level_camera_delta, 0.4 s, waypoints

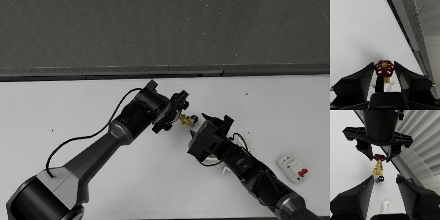R 93 589 215, -41 51 76, 55 -53 65, 54. L 20 613 268, 22 89 39, 62 -44 65, 53. Camera 726, -2 91 41, 100 2 0

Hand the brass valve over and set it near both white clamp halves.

R496490506503501505501 L508473514509499493460
